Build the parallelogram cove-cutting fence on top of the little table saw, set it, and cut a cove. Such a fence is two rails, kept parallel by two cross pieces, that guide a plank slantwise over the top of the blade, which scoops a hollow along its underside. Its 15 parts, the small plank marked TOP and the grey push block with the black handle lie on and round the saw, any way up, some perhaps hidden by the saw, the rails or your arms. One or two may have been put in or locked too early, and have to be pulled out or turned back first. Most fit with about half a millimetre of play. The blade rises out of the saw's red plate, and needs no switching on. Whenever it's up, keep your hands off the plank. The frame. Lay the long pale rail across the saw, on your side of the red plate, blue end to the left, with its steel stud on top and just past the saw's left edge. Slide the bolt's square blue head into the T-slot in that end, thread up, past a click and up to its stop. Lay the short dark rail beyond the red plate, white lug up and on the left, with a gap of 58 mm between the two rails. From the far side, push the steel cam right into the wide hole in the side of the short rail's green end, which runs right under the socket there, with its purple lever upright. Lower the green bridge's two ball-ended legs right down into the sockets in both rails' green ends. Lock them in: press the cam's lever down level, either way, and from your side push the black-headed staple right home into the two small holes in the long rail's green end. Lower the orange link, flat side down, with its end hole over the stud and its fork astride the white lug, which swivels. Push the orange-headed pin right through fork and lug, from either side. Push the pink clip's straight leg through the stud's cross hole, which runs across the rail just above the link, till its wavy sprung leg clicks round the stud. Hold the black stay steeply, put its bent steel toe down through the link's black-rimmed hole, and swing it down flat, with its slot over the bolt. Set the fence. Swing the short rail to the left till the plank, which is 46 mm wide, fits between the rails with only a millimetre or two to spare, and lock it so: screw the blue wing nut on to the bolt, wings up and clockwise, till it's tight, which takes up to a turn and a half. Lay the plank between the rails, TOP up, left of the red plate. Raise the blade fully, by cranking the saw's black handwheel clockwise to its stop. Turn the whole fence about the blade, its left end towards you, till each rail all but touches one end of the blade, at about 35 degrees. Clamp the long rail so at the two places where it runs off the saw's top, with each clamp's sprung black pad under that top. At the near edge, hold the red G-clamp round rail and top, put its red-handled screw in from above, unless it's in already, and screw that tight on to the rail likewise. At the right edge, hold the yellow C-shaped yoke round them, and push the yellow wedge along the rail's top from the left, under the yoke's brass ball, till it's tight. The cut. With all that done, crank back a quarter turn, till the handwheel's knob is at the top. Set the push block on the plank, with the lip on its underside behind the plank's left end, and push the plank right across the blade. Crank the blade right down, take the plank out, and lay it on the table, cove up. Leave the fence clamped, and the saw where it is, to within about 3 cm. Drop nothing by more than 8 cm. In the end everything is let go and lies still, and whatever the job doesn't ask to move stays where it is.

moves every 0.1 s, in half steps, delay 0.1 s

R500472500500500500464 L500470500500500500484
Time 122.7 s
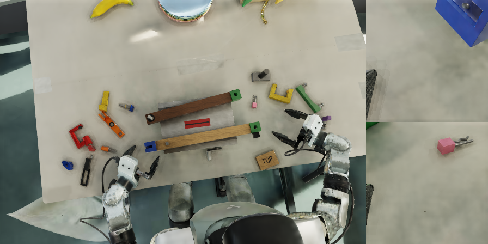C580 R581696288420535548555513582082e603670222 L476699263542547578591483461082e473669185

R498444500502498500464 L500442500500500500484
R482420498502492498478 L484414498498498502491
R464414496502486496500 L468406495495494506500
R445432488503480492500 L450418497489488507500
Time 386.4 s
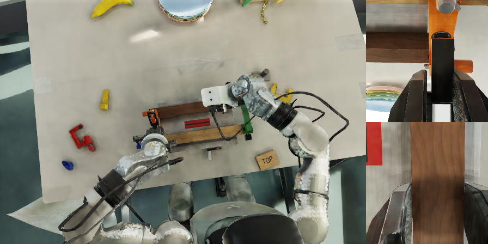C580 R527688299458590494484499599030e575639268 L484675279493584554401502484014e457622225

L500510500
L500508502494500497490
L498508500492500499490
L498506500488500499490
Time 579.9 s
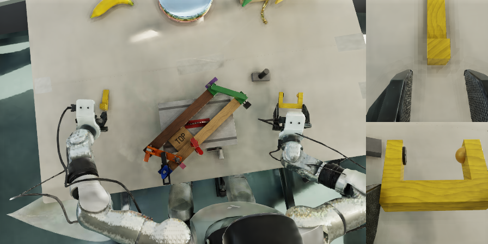C580 R588689300516528595596472492069e611646238 L437696294500577564600500499033e457637231

R479480474519472470490
R480484476520472468490
R478490476518472468490
R480494478518472466490
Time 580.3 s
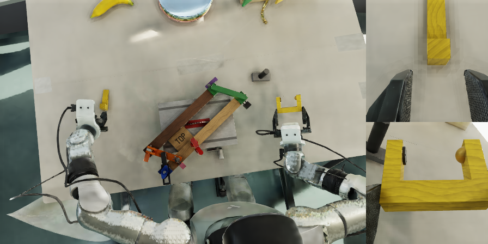C580 R585685296504515599589455503069e612645236 L437696294500577564600500499033e457637231

R480498478516472465490
R478500480516472465490
R478502480516474465490
R478504480518474466490e503508488
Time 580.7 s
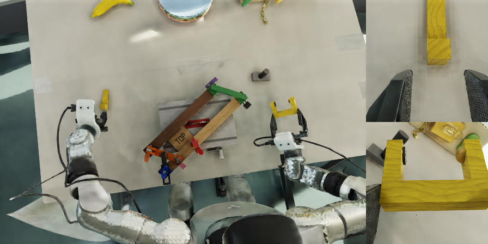C580 R581684293489505599578438511069e612645235 L437696294500577564600500499033e457637231

R476506477516472465490e503508488
R476500481518472466490
R473494485520472468490
R476500481518472466490
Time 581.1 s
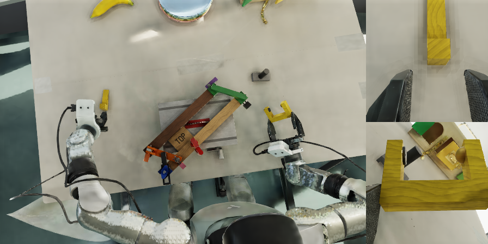C580 R577684290474498597562423515069e612646234 L437696294500577564600500499033e457637231

R474504483518472466490
R469508485516472465490
R467510488516474465490
R463512490516474467490
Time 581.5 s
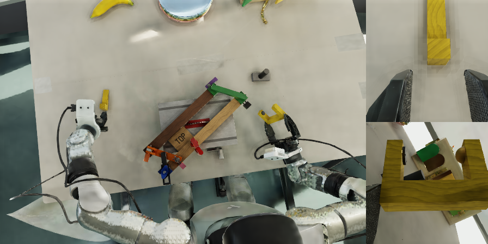C580 R573684289458494591543411514069e612646235 L437696294500577564600500499033e457637231

R460514494516474467490
R458514495516472465490
R458516497514474467490
R464516498511478473490
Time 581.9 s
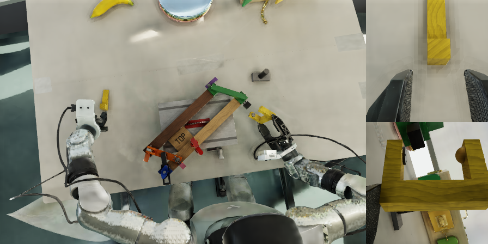C580 R566685289443494582523403509069e611647237 L437696294500577564600500499033e457637231

R470514499509482477490
R482510498506490485490
R484508496505492488490
R484510496505492490490
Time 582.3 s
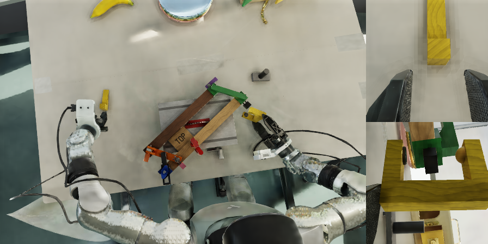C580 R561686290435497576511401505069e610648238 L437696294500577564600500499033e457637231

R482508498505490488490
R484508498503490486490
R484508498503490488490
R484508496503490490490
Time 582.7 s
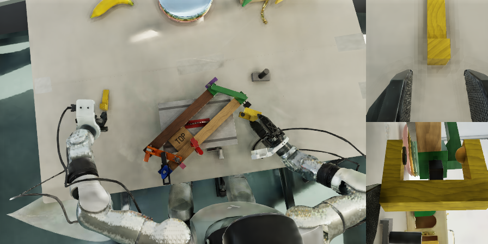C580 R558687290431498573504400502069e609649239 L437696294500577564600500499033e457637231

R490506495503494494490
R496504496
R498504496
R498504496
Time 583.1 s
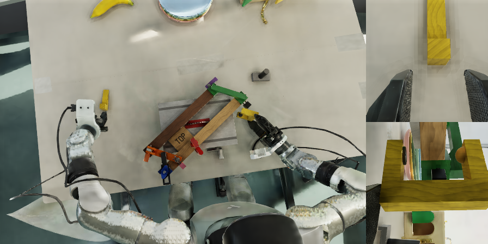C580 R557687290429499571501400500069e609649240 L437696294500577564600500499033e457637231

R498504496
R498504496
R498502496
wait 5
R492500501500498498490
R484500502
R477498504502498500490
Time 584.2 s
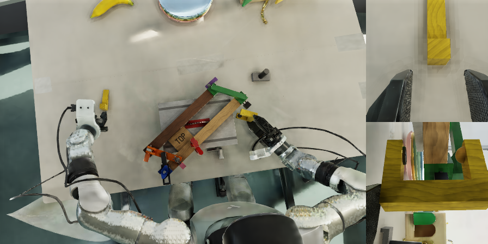C580 R556688290429500570500400500069e609650240 L437696294500577564600500499033e457637231

R475498505
R477496508
R477496510
R475494509
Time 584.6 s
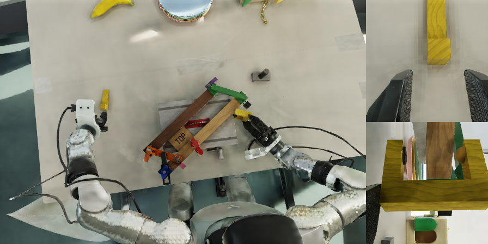C580 R552688290428500570500400501069e608651241 L437696294500577564600500499033e457637231

R477494510
R485492508
R485494506
R483494506
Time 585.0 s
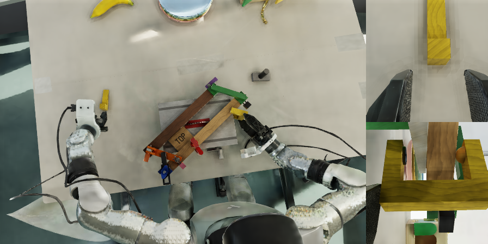C580 R549688291428500570500400500069e607653242 L437696294500577564600500499033e457637231

R485494506
R487492507
R487492507
R489490505
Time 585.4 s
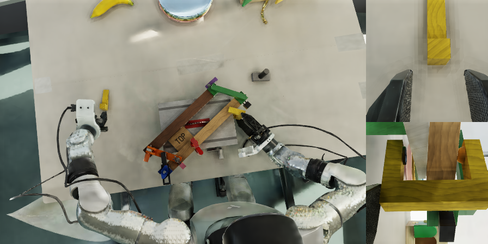C580 R547688292428501570500400501069e606654243 L437696294500577564600500499033e457637231

R494488503
R496488504
R497488506
R497490506
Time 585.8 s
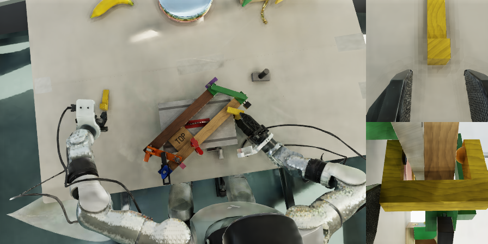C580 R546688291428501569500400501069e606654243 L437696294500577564600500499033e457637231

R497492506
R499492506
R498492504
R500494504
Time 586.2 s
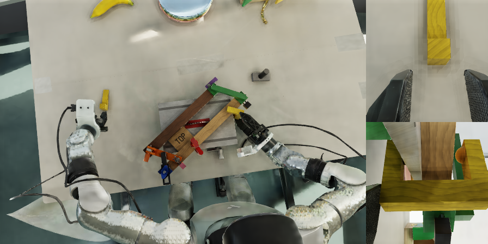C580 R546687292428500569500400500069e606654243 L437696294500577564600500499033e457637231

R500496502
hold
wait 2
L499510508
L498518516
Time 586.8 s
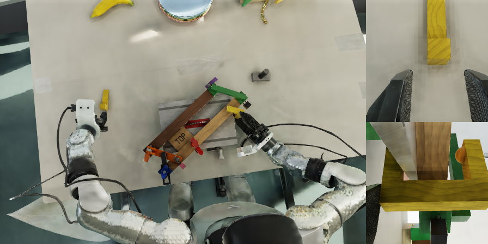C580 R546687292428499569500400500069e606653243 L437697294500577564600500499033e457637232

L494522519
L494516519
L494508515
L495504513
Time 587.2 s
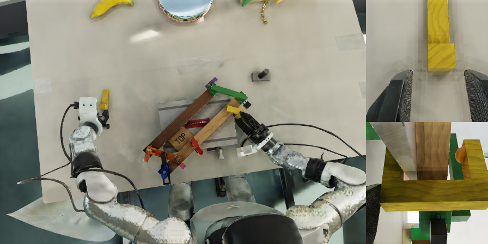C580 R546687292428499569500400500069e606653243 L437701297500577563600501499033e459641235

L497508512
L497508512
L497506512
L497506512
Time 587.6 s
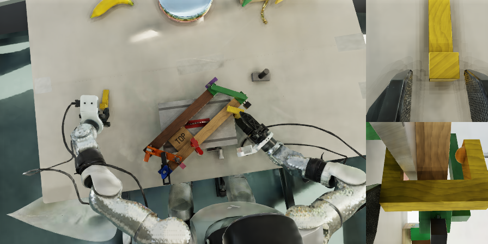C580 R546687292428499569500400500069e606653243 L437703299500577564600501499033e461644238

L497506508
L495502506
L496498502
L500500502
